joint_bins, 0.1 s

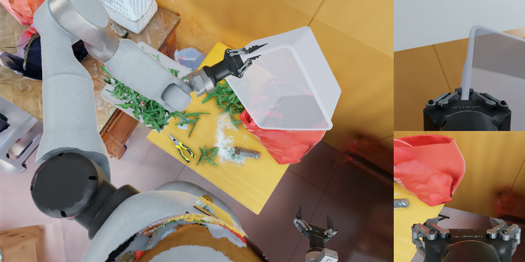R joints -109 58 33 92 21 4 -14, 301 -348 125, 78 20 -59, 26 -97 1, 102. L joints 162 44 -65 -102 -34 -42 -67, 568 102 493, 83 -52 20, -42 -82 -38, 8. Camera 84 32 1234, 21 13 -97, 53 -85 0

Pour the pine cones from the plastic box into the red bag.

128 128 128 128 128 128 128 255 113 110 141 115 110 123 152 0
